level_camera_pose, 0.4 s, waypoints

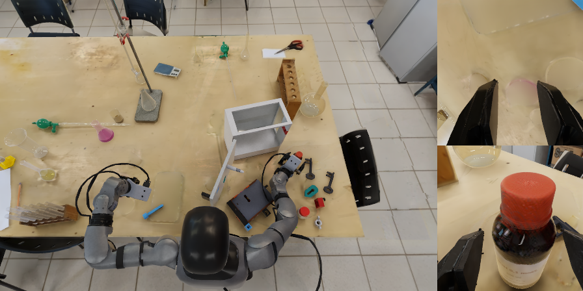R 351 978 415, 63 26 73, 75 1 -66, 69. L -335 872 252, 4 96 28, -33 27 -91, 33. Camera 1024, -1 90 44, 100 1 0
R588744354563526573575501434069 L416718313504596528467527409033

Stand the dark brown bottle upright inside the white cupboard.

R588745354563527573576499435070
